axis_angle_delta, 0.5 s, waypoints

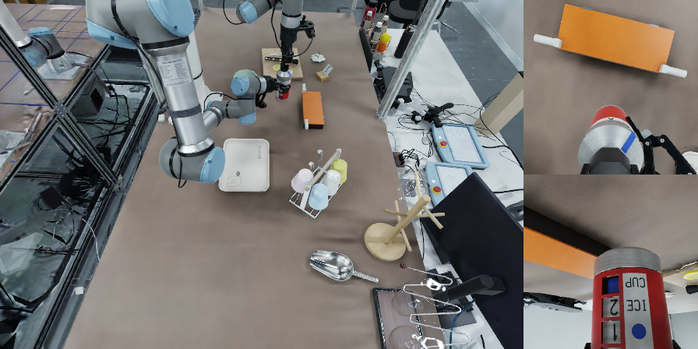R 457 -21 193, 61 67 -43, -74 68 0, 68. L 456 -22 300, -4 -2 -100, 21 -98 1, 38. Camera 413 -1138 1000, -3 58 -81, 100 6 0

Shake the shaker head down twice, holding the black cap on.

right position: -1.3 1.1 -3.2; rotation: 0.86 -0.51 0.01 0.3; gripper: 2.8
left position: -1.5 1.1 -3.7; rotation: 0.80 0.59 -0.14 0.2; gripper: 0.0
